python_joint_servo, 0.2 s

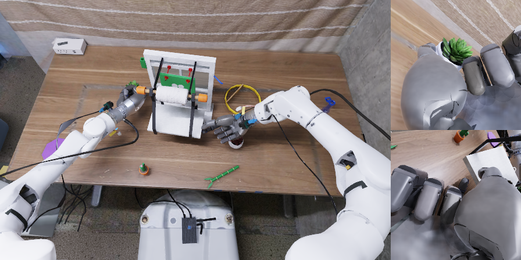R joints 5 -55 -73 -90 76 -59 26, 486 -68 133, -25 97 -5, 3 6 100, 24, tips -35 -148 232, -31 -177 232, -14 -149 135, 6 -152 126, 27 -155 120. L joints 25 51 56 -80 144 8 10, 704 239 87, 95 30 -10, 30 -96 -1, 59, tips -48 134 235, -50 203 235, -9 138 133, 10 140 129, 36 142 125. Camera 72 -47 947, 45 1 -89, 2 -100 0
right.servo_j([0.089, -0.965, -1.283, -1.577, 1.322, -1.035, 0.452])
right.gripper.move(0.024)
right.move_thumb(-0.035, -0.148, 0.232)
right.move_index(-0.031, -0.177, 0.232)
right.move_middle(-0.014, -0.149, 0.135)
right.move_ring(0.006, -0.152, 0.126)
right.move_little(0.027, -0.155, 0.120)
left.servo_j([0.433, 0.882, 0.980, -1.403, 2.506, 0.144, 0.172])
left.gripper.move(0.059)
left.move_thumb(-0.048, 0.134, 0.235)
left.move_index(-0.050, 0.203, 0.235)
left.move_middle(-0.009, 0.138, 0.133)
left.move_ring(0.010, 0.140, 0.129)
left.move_little(0.036, 0.142, 0.125)

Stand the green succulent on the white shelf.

right.servo_j([0.116, -1.025, -1.314, -1.564, 1.193, -1.018, 0.595])
right.gripper.move(0.027)
right.move_thumb(-0.035, -0.149, 0.232)
right.move_middle(-0.014, -0.149, 0.134)
left.servo_j([0.546, 1.105, 0.962, -1.697, 2.461, 0.115, 0.124])
left.gripper.move(0.016)
